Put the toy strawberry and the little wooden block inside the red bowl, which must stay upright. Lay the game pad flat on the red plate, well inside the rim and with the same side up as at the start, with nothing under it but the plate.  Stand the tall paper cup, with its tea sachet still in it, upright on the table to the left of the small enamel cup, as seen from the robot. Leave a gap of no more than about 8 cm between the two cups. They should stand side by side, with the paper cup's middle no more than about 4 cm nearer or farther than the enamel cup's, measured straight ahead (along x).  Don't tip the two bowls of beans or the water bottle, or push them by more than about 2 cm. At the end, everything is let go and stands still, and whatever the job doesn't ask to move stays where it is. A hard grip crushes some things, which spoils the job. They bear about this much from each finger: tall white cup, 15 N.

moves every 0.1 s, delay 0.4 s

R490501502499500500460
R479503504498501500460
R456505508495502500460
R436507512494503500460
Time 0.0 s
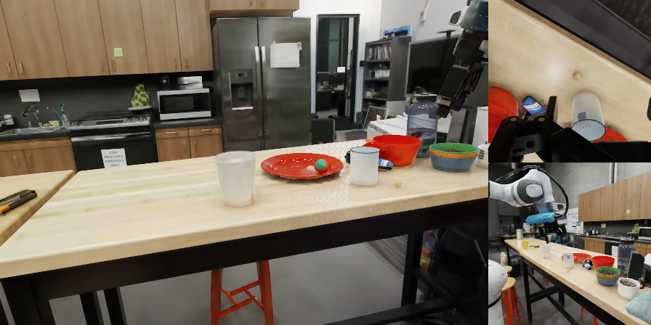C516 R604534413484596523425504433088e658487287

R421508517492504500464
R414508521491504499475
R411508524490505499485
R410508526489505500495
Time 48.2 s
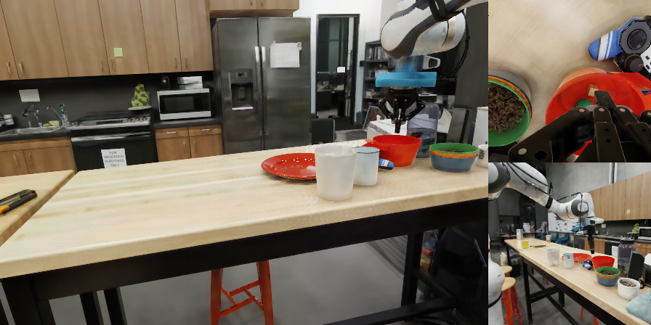C516 R607553468504599516412496547002e628467342

R511540502510482495500
R514538508509485495500
R514532512508488495500
R513528514507490495500
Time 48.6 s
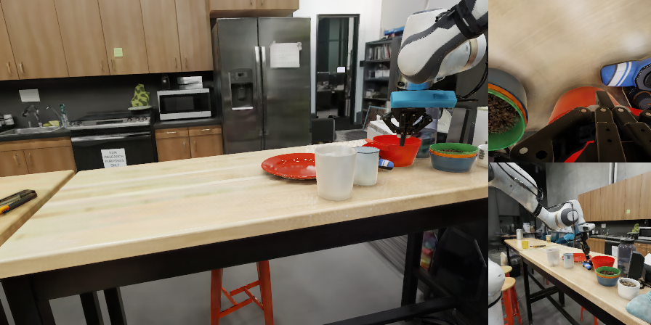C516 R607563462505595529403497526000e632467333

R510520512504493496500
R508513510502495497500
R506506509500496497500
R506503509500497497500
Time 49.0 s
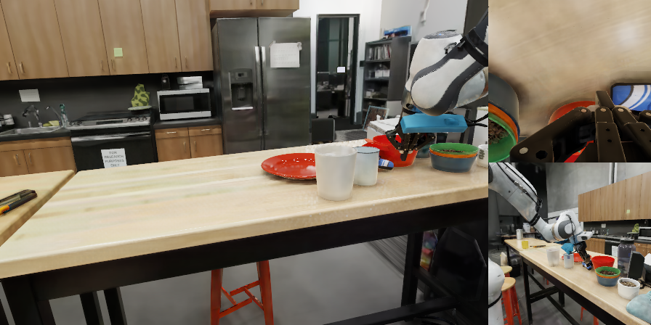C516 R609573463503592539401497514000e632467334

R506502508500497497500
R506502508500498497500
R505502508
R503501507
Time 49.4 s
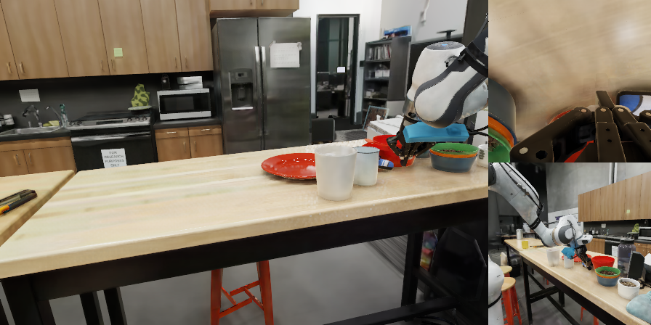C516 R610575463503591540401498512000e631467336

R501500506
R499500504
R498500502
R498500500
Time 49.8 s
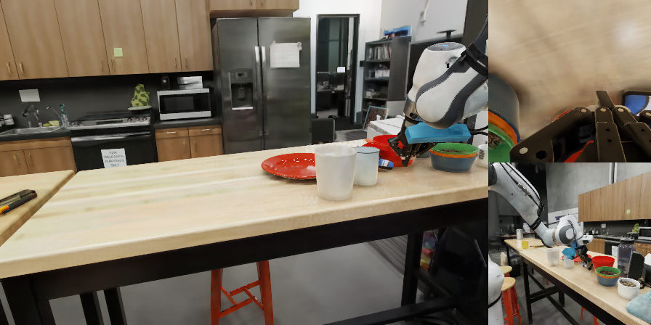C516 R612576464504591540401500510000e631467336

hold
R500499498
R500499498
R500499498
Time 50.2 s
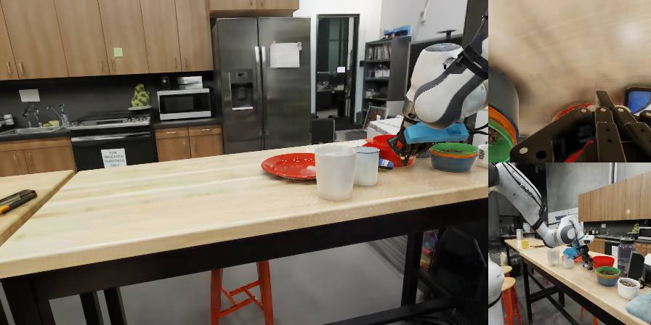C516 R611576466505591540400501510000e631467338

R500499498
R500499498
R500499498
R500499498
R497502502500500501500
R494505505
R491508509500500502500
R489510512500500503500
R487510511499501504500
R487509510497501504500
R487506505496501505500
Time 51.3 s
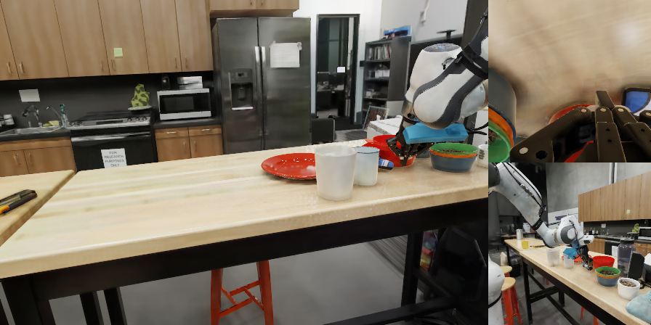C516 R611576466504591540400501509000e630467339

R489504501495501505500
R490504496494502504500
R490504493493502504500
R489503491492502504500
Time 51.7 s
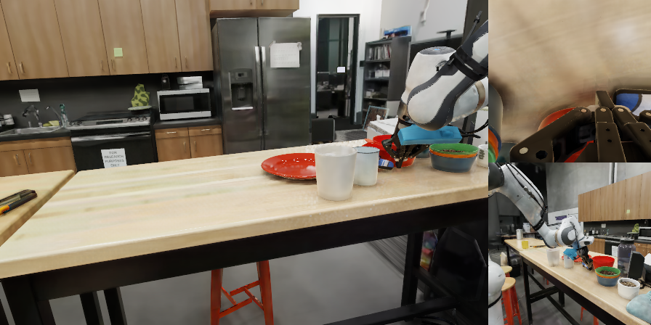C516 R607578467501592539401497510000e630467341

R488503490492501504500
R488502490492502505500
R488502489492502505500
R487501489492502505500
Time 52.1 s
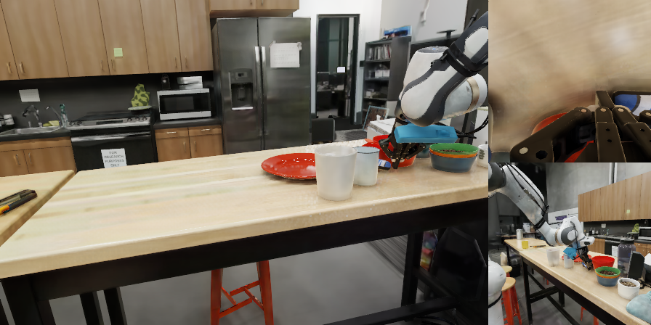C516 R605579466499594535401494513000e629467342

R487500489492502506500
R486500489492503506500
R487500489492503506500
R487499490492503506500
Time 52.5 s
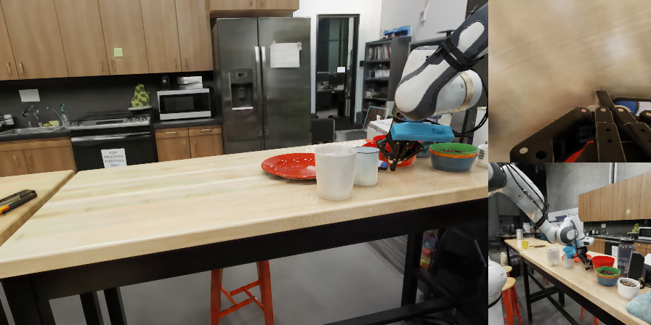C516 R602579463496596529402491517000e629467342

R487499491492503506500
R486499492492503506500
R486500492492503506500
R487500493492503506500
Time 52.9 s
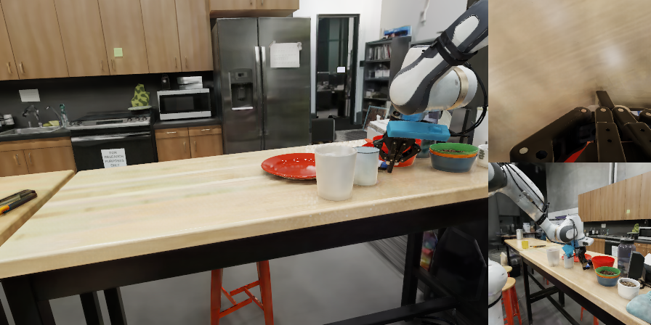C516 R598579461492597524403487521000e629467342

R487501494493503506500
R491501496495502505500
R494502498496501503500
R496502499497500502500
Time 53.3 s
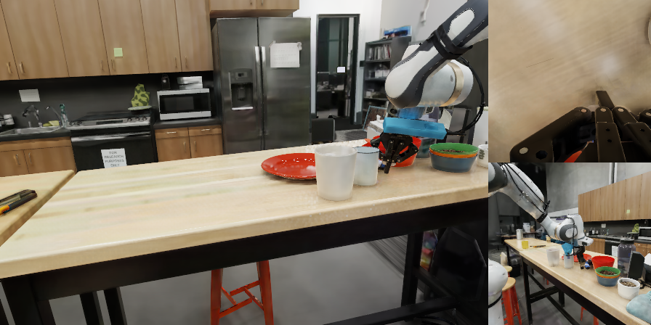C516 R595579458488598518405484525000e629467342

R497502500497500502500
R497502500497500502500
R497502500497500502500
R497502501
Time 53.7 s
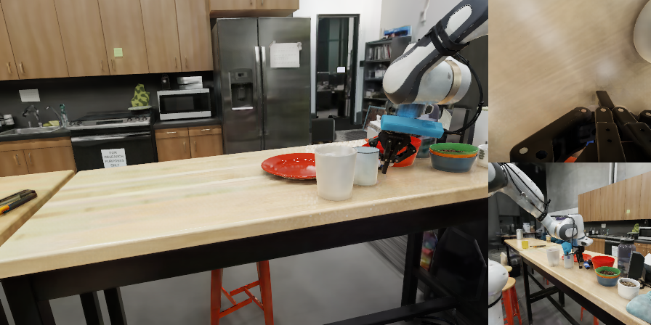C516 R593579457486598516406482527000e629467342

R498502501
R499502501
hold
hold
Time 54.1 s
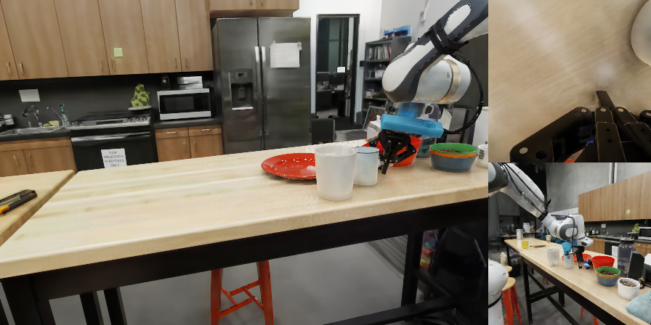C516 R592579457484598514406481528000e628467342

hold
hold
hold
R506499501504498498500
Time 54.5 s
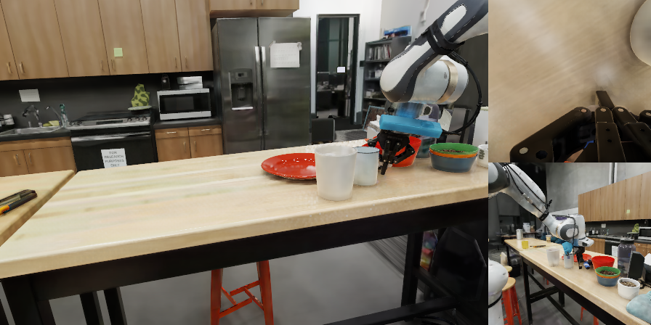C516 R592579457484598513406481528000e628467343

R511498502507497496500
R520498505512494492500
R527498506516493490500
R530498505519491489500
R528497503520491490500
R523496503520490492500
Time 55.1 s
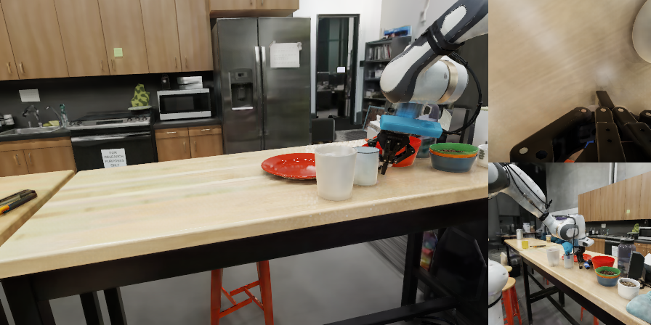C516 R594579459486598516405483525000e628467343

R518495503519490493500
R511495506517491494500
R505496509516491495500
R498496512513492497500
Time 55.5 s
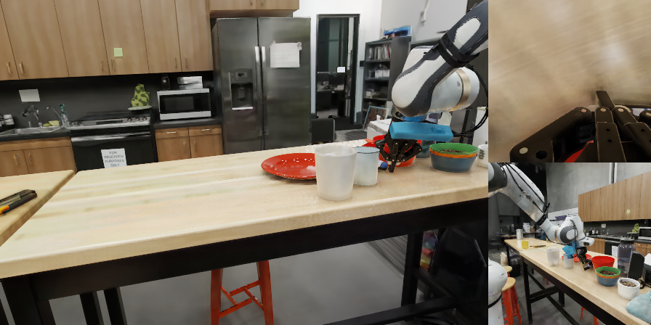C516 R603580463495595531401491513000e629467341

R493498515510493498500
R488501513508493499500
R485502512506492499500
R483502507505491499500
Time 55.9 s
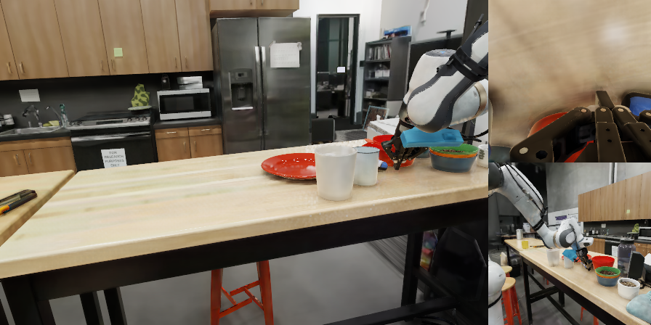C516 R606578467498590544400496503000e630467341

R480500503503490500500
R478499499502490500500
R478498497501490501500
R480499496500490501500
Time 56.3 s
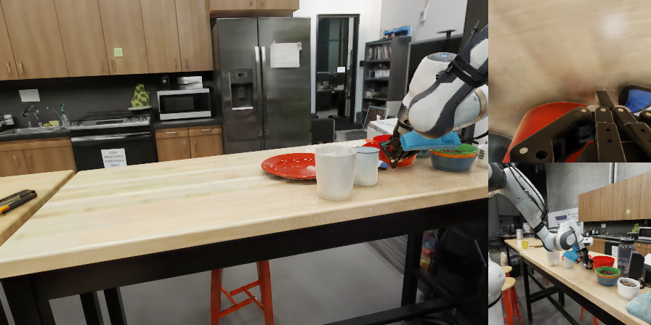C516 R604579470496588547400497497000e629467342

R481499495500490501500
R486499496500493500500
R491499497500496500500
R497489495499500500500
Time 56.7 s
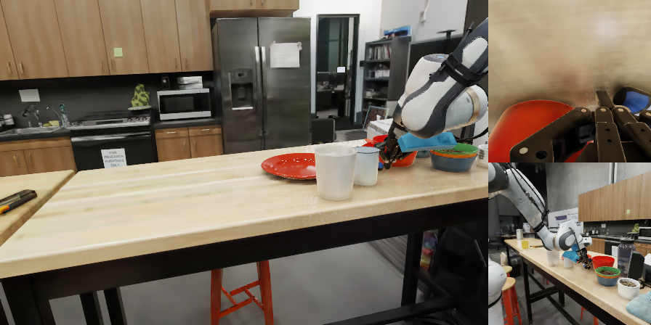C516 R599579469492588546401497488000e628467343

R501479492499504500500
R497462493498507500500
R493448493498511500500
R481447500498517500540
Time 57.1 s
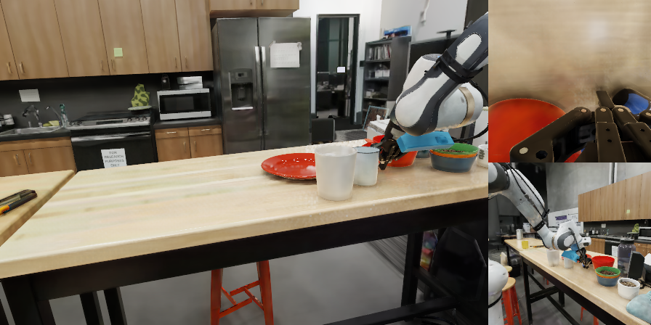C516 R597579469490589545401497483000e629467343

R472453508499522499540
R469473516499525498540
R468492522499527498540
R475506524499524498540
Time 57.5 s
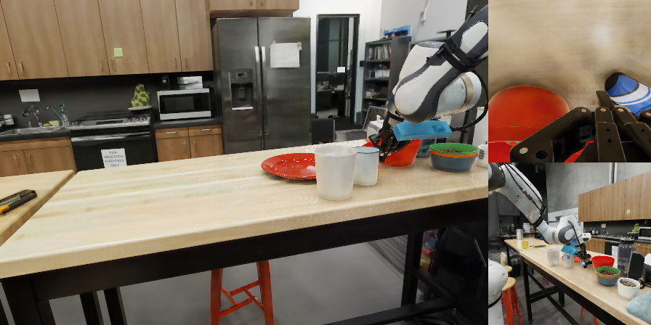C516 R594569468493590542400496492002e629467340

R481514525499520498539
R490512521500513498529
R496507515501508498519
R500502510501505498509
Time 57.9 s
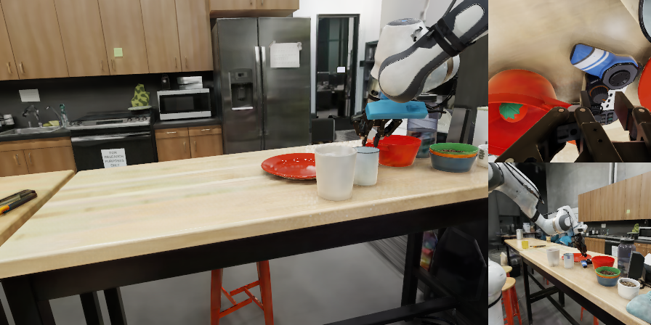C516 R585561471503591541401496516041e626467340

R501499505502503498500
R501498503502502498500
R500498502
hold
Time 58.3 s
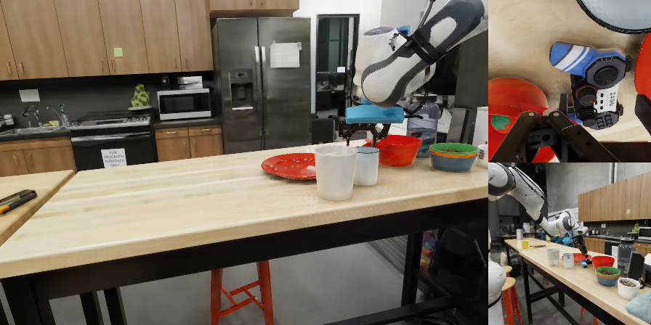C516 R582565475507592538403497526070e622468347

hold
hold
hold
hold
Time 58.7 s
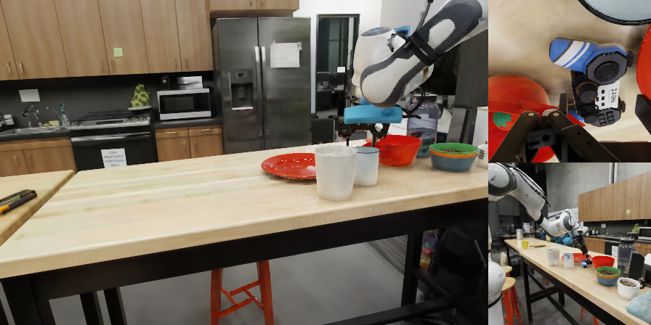C516 R582564476509591539404498527070e622468347

hold
hold
R499509502
R499517505500500498500
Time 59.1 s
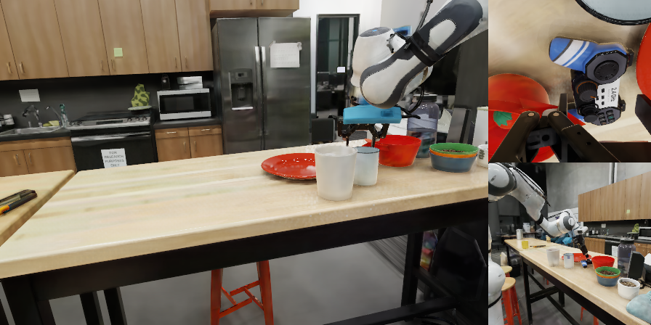C516 R582564476509591540404498528070e621468348

R499524508
R499527511
R498526514
R499524515
R499519514
R499515513
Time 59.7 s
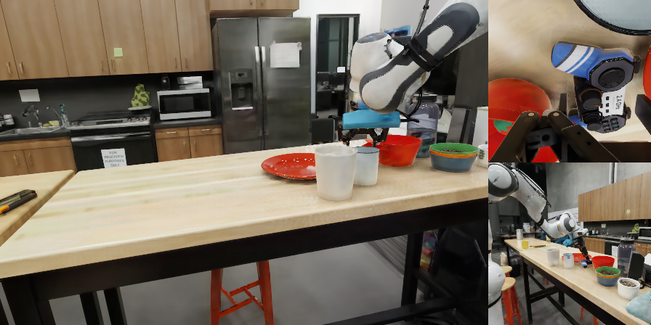C516 R583570476512591538404501528070e620469350

R499509510
R498504508
R498500506502500501460
R498499505502500501460
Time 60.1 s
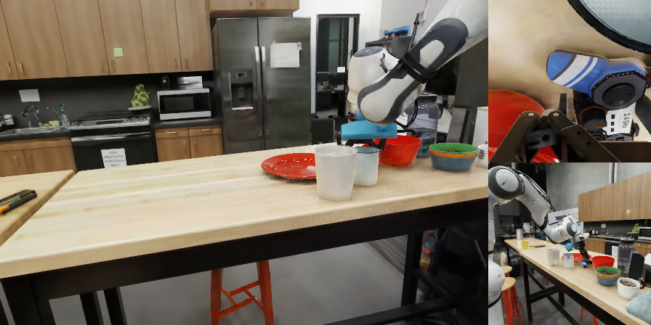C516 R583576479513592538404502528070e618471355

R498499504502499501460
R498499503502499501460
R498499503502499501460
R498499502502499501460
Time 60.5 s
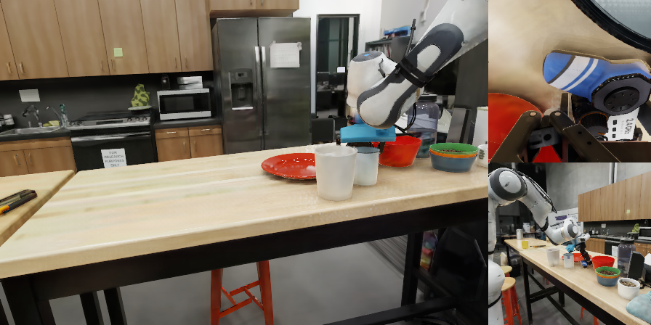C516 R583578480513592538404502529060e618471357

hold
hold
R499500498
R500500498
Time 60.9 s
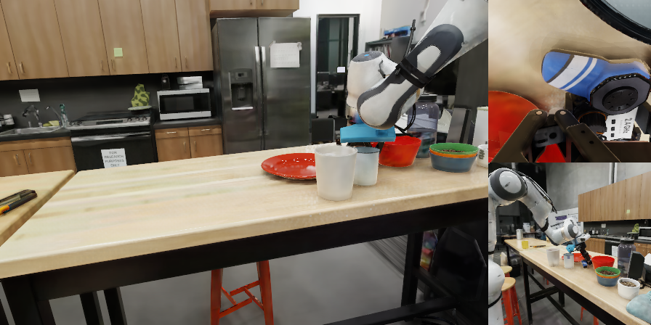C516 R583577481512591539404501528060e618471357

R500500498
R501500498
R501500498
R501500498
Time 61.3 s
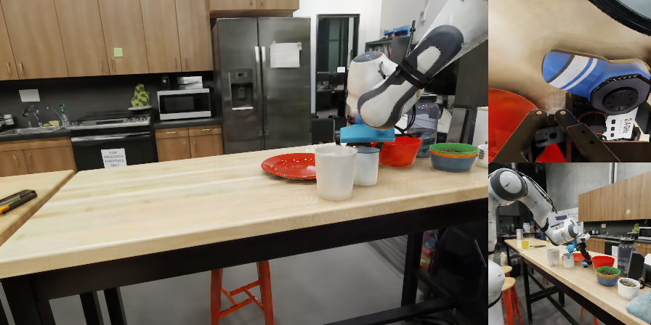C516 R583577482512591540404500528060e618471357

R501500497
R501500497
R501500497
R501500498
R501500498
R501500498
R501500498
R501500498
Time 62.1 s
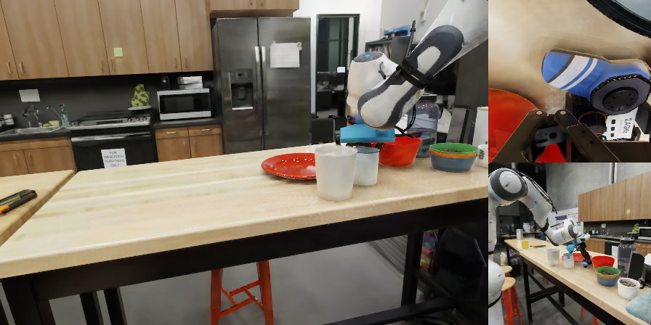C516 R583577482512591540404500528060e618471357

hold
hold
hold
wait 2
R499499498500497500490
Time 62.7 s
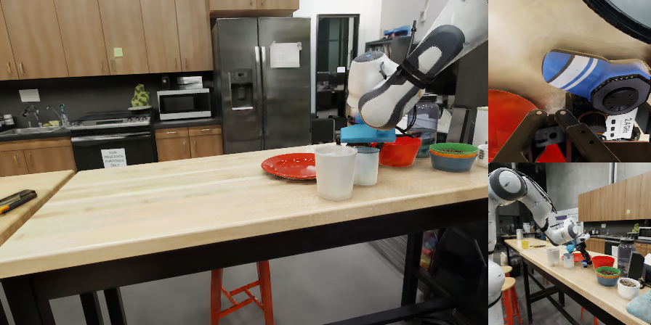C516 R583577481512591540404500527060e618471356

R498498497501493500490
R498496496502488500490
R497494495504485500490
R497492495504484501490
R498490495505483501490
R499486496505484501490
R499483497505485501490
R498478498505485501490
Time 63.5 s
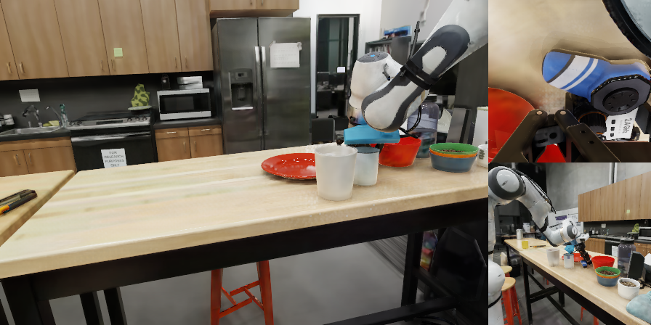C516 R582577480507590543401500517060e619470355

R497475499505485501490
R496473499504485501490
R496472499503485501490
R497477501502489501490
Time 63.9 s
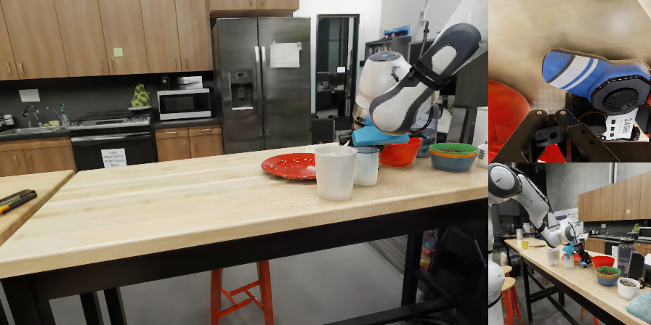C516 R581575478501588547400500502060e621469351

R497483502502493501490
R498489503502496501490
R498493503501497500490
R498494504
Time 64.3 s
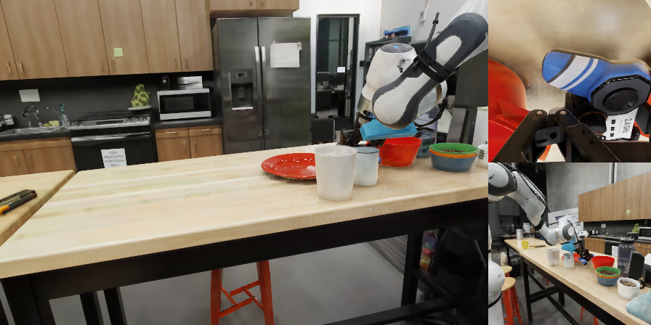C516 R580569476494587548401499490060e622468348

R498493504
R498493505
R498494505
R498496504
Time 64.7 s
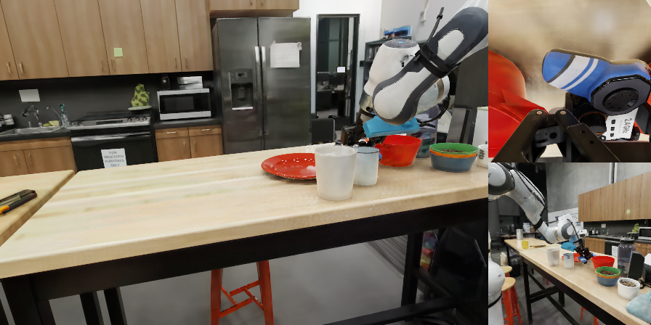C516 R580569476494587549401500487060e623468346

R498498504
R499499503
R499500502
R500501502
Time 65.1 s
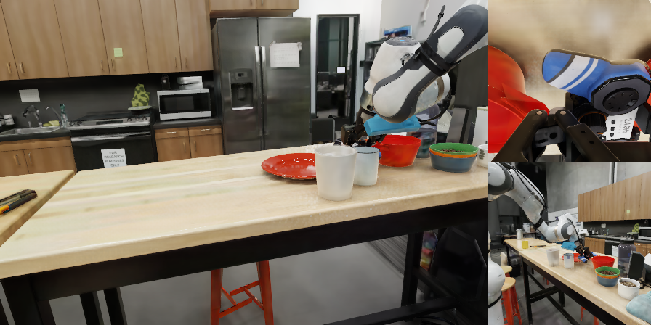C516 R580567476492587549401499486060e623468346

R500502501
R500502501
R500502501
R500502501
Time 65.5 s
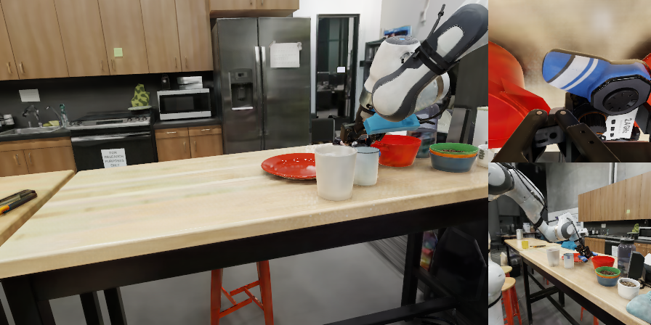C516 R580566477492587549401499486060e623468346

R500502501
R500502501
hold
hold
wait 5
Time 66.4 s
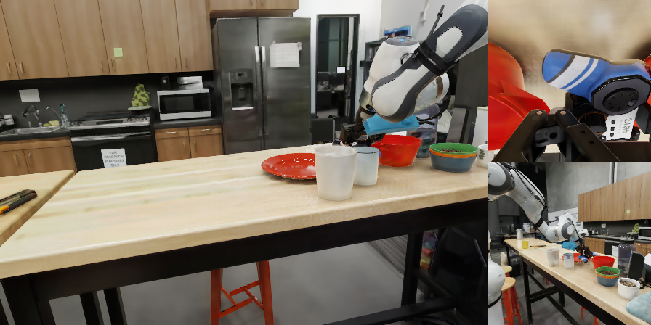C516 R579567477492587549401499486060e623468346

R493497499499495500490
R486494499498490500490
R467490498497479499490
R452488497495471498490
R438492497494466497490
R430497498495464496490
R433505501496467496490
R439511503497470496490
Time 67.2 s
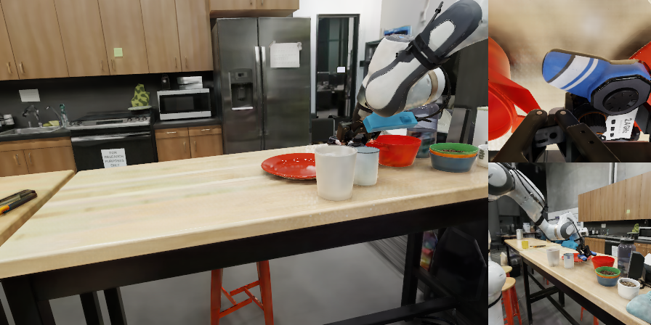C516 R572564477484587546404499470060e622468347

R446518504497474496490
R451523504498477497490
R464526503498483498490
R476528503498489498490
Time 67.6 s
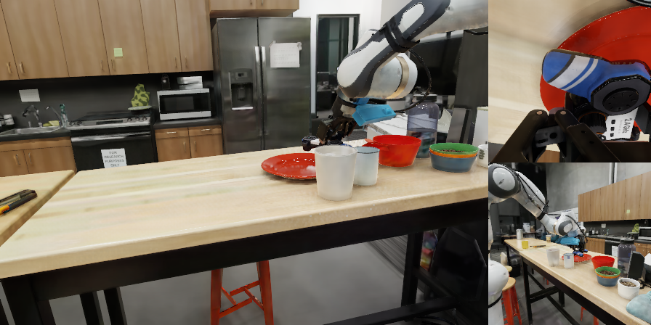C516 R552564475473589535420499440060e617470352

R488524502498494499490
R495519502499497499490
R498510501
R498504501
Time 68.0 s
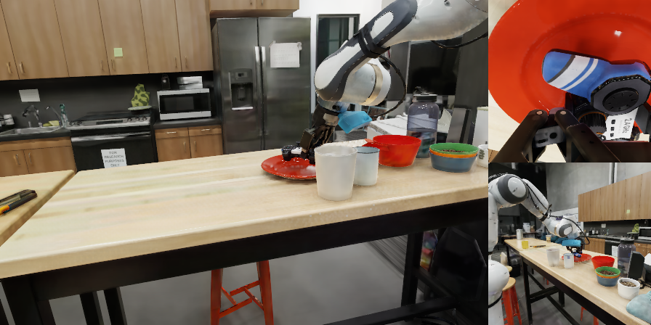C516 R540571476469591529433500426060e611473359

R498499501501499501520
R498499501501500501520
R498499501501500501520
R499500500501500501514
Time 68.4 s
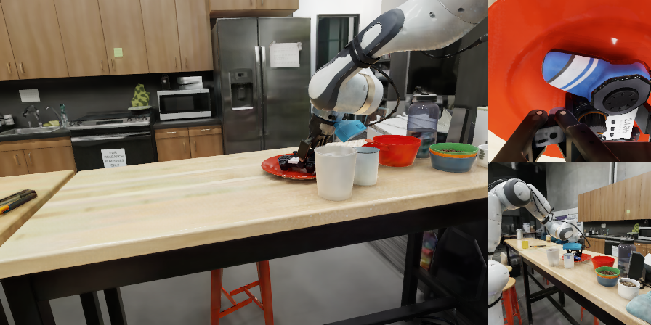C516 R539576476470592526435500424060e609475362

hold
R501502499
R503503499
R503503499
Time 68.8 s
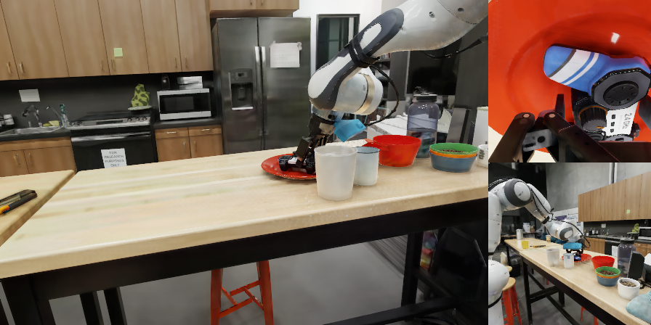C516 R539575477469591527435500424080e609475362

R502503499
R501502498
R501501498
hold
